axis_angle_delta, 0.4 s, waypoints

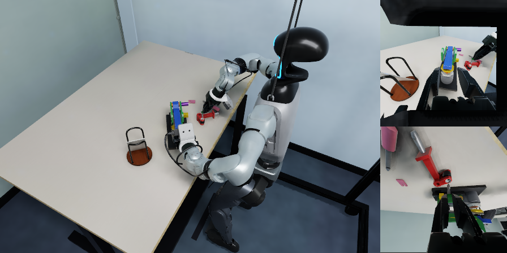R 269 -22 84, 38 24 -89, -53 85 0, 10. L 262 176 145, 72 -67 -17, -69 -73 0, 35. Camera -94 711 843, 35 -59 -73, -86 -52 1

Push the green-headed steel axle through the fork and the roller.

right position: -0.1 0.0 -0.9; rotation: 0.82 -0.48 0.30 1.7; gripper: 0.0
left position: 0.0 0.0 0.0; rotation: -0.73 0.63 0.27 0.1; gripper: 3.7
